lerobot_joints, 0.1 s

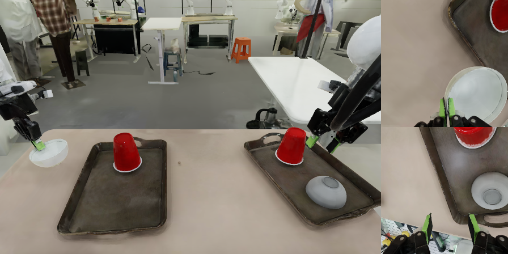R joints 3 -25 -9 -139 14 113 -11, 414 -392 190, -1 30 -95, 0 -95 -30, 61. L joints -6 6 19 -118 -20 111 54, 514 464 109, -13 -32 -94, -48 -81 34, 4. Camera -90 -35 576, 84 0 -54, 0 -100 1
{"right_j1.pos": 3.3, "right_j2.pos": -24.5, "right_j3.pos": -9.2, "right_j4.pos": -139.2, "right_j5.pos": 14.4, "right_j6.pos": 112.9, "right_j7.pos": -10.5, "right_grip.pos": 72, "left_j1.pos": -5.7, "left_j2.pos": 6.1, "left_j3.pos": 18.6, "left_j4.pos": -118.0, "left_j5.pos": -19.8, "left_j6.pos": 111.2, "left_j7.pos": 54.1, "left_grip.pos": 5}

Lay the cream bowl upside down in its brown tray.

{"right_j1.pos": 6.8, "right_j2.pos": -23.7, "right_j3.pos": -12.1, "right_j4.pos": -137.6, "right_j5.pos": 26.0, "right_j6.pos": 110.0, "right_j7.pos": -13.7, "right_grip.pos": 65, "left_j1.pos": -5.6, "left_j2.pos": 3.9, "left_j3.pos": 17.4, "left_j4.pos": -118.8, "left_j5.pos": -28.8, "left_j6.pos": 106.7, "left_j7.pos": 56.7, "left_grip.pos": 0}
